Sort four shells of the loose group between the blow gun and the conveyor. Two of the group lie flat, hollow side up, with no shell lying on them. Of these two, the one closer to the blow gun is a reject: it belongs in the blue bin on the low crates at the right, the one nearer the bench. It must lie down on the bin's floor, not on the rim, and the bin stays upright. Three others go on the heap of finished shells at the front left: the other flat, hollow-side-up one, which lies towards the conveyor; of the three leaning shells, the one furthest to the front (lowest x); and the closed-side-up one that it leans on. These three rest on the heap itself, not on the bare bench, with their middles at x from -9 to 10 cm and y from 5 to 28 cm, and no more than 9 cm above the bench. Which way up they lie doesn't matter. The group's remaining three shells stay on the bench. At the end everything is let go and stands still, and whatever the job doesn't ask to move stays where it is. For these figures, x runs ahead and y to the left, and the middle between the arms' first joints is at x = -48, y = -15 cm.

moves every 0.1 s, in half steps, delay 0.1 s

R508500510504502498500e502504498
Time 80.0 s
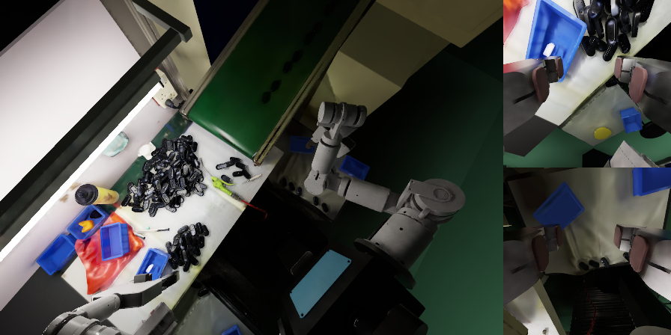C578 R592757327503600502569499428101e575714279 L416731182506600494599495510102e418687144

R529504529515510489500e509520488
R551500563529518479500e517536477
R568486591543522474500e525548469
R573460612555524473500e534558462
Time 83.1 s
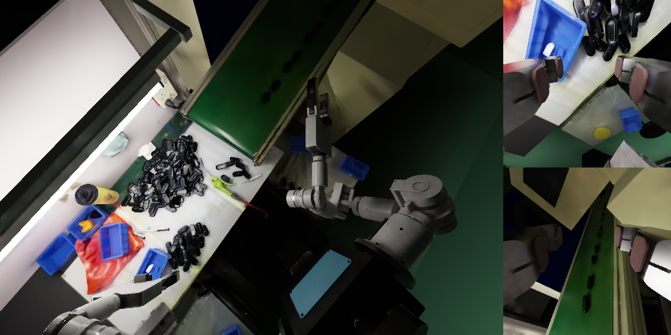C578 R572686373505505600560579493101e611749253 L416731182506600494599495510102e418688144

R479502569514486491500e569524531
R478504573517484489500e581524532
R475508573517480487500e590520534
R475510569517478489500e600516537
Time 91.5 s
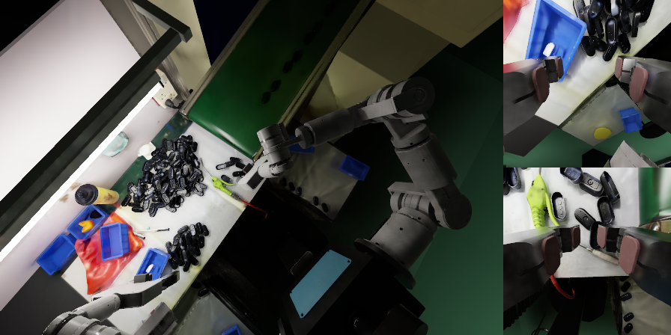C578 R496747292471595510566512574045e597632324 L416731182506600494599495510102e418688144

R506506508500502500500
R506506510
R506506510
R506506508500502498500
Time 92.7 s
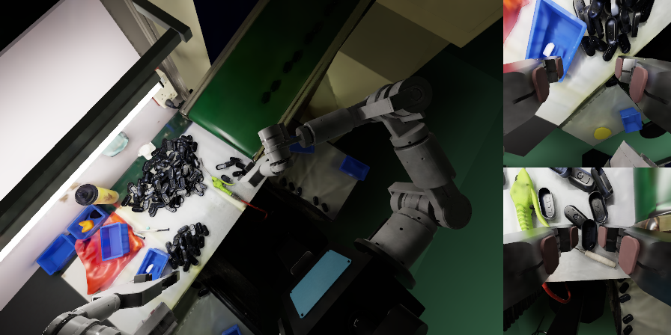C578 R498751295473596511567511573047e597634325 L416731182506600494599495510102e418688144

R500506500
R500504500
hold
R502504500
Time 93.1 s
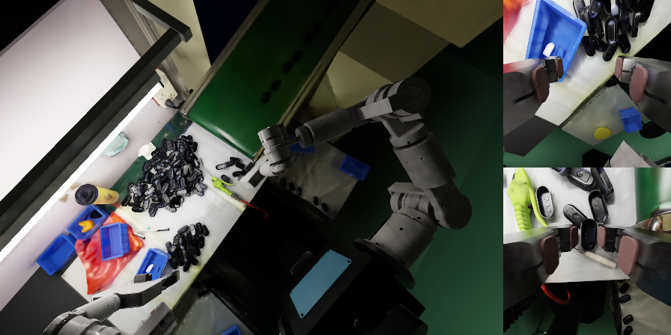C578 R498752295473596511567511573045e597634325 L416731182506600494599495510102e418688144

R502506500
R500506500
R500504500
R500504500
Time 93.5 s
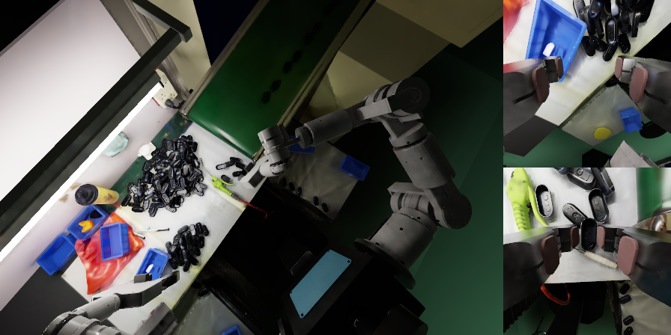C578 R498753295472595511567511573046e597635325 L416731182506600494599495510102e418688144

R500506500
R500506500
hold
hold
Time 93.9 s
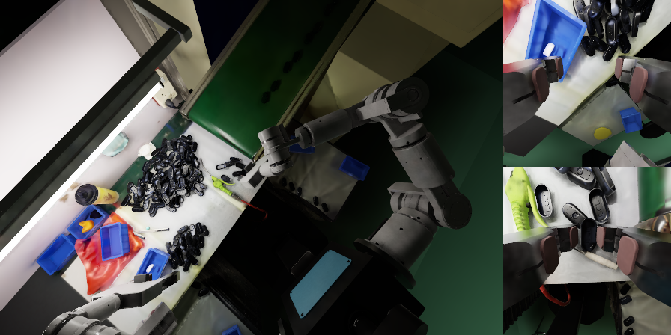C578 R498754295472595511567511573046e597635325 L416731182506600494599495510102e418688144

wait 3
R500504500
R500506500
R502506502
R502506500
R500504500
R500504500
R500500500
R500500500
R502488498
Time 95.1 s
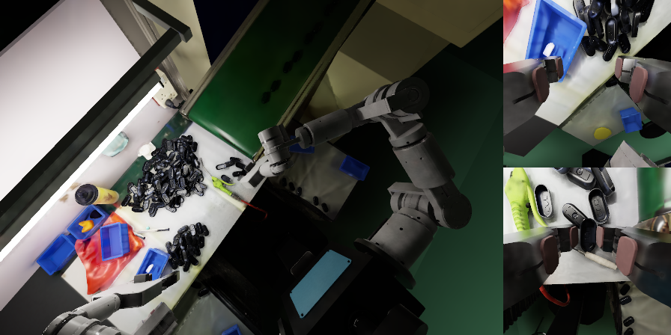C578 R498754295472595511567511573046e597635325 L416731182506600494599495510102e418688144

R502486500
R500494500
hold
R500502500e500500500
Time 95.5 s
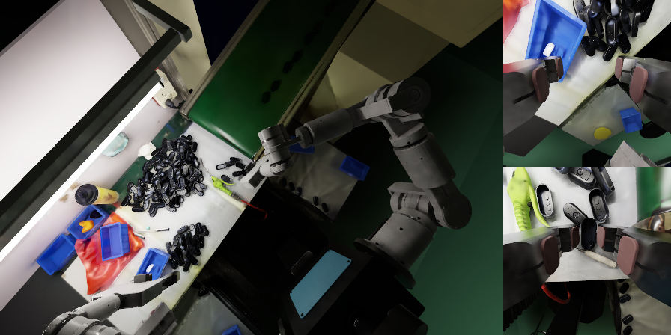C578 R498752295473596511567511574046e597634325 L416731182506600494599495510102e418688144

R500508500e500502500
R498508498e498504500
R500506498e498504500
hold
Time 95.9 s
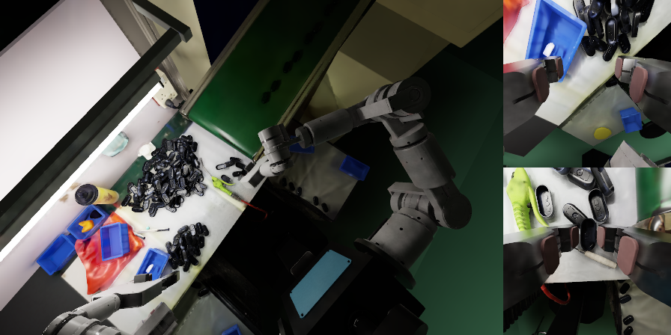C578 R498753295472596511567511573047e597634325 L416731182506600494599495510102e418688144

hold
hold
hold
hold
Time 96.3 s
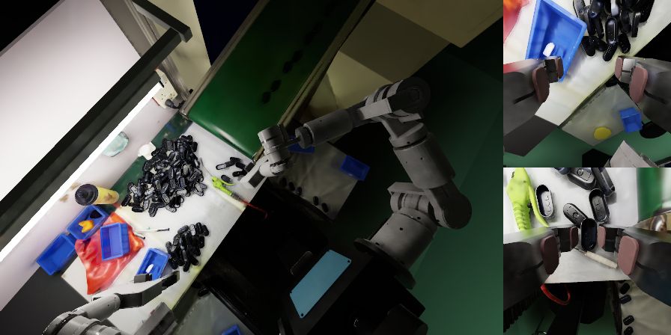C578 R498753295472595511567511573047e597635325 L416731182506600494599495510102e418688144

hold
hold
hold
R500500500500500500481
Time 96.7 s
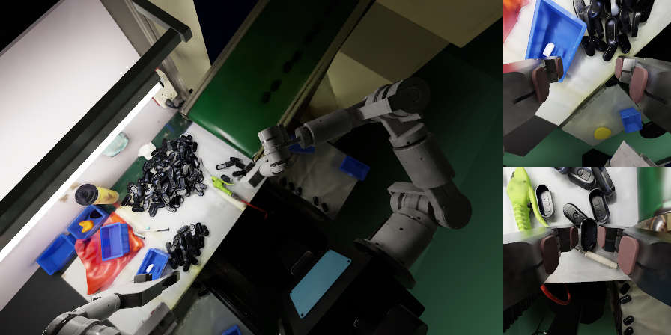C578 R498753295472595511567511573045e597635325 L416731182506600494599495510102e418688144

R500500500500500500484
hold
R502500500500500500505
hold
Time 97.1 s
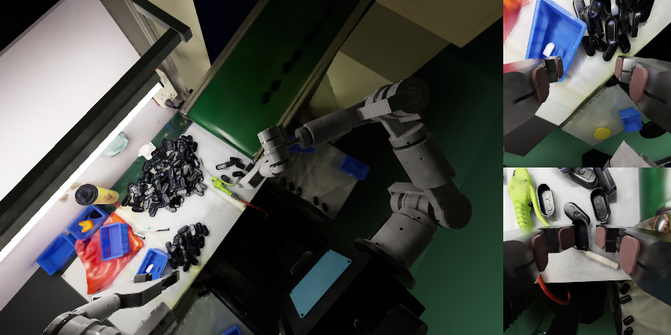C578 R498753294472595511567511574029e597635325 L416731182506600494599495510102e418688144

hold
hold
hold
hold
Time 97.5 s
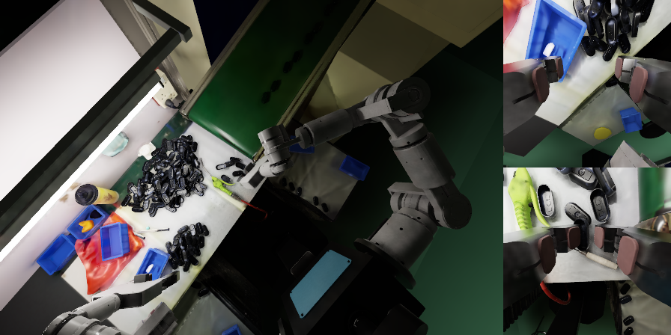C578 R498753295472595511567511574028e597634325 L416731182506600494599495510102e418688144

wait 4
R500488502
R500476500
R498470500
R498470500
R498470500
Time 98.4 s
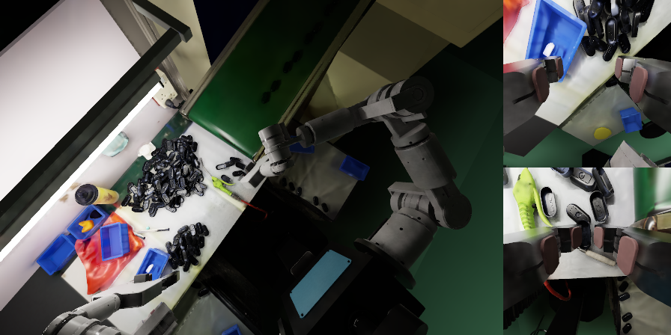C578 R499749294473596511567511574030e598632325 L416731182506600494599495510102e418688144

R498472500
R498470500
R498472502
R498484502
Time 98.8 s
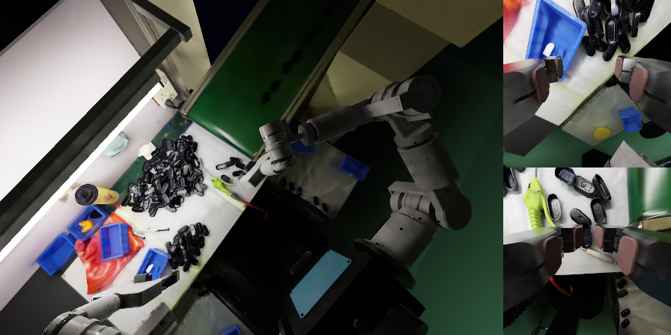C578 R498743294473596511567511574030e598630324 L416731182506600494599495510102e418688144

R500494500
hold
R500500500500500500505
hold
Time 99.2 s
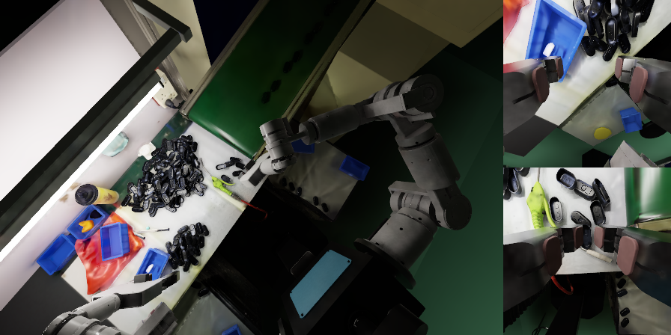C578 R498742295473596511567511573029e599629324 L416731182506600494599495510102e418688144

hold
hold
hold
hold
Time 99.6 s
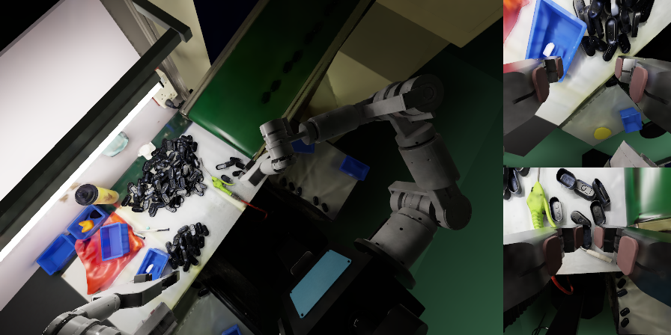C578 R498742295473596511567511573025e599629324 L416731182506600494599495510102e418688144

hold
R500500500500500500505
hold
hold
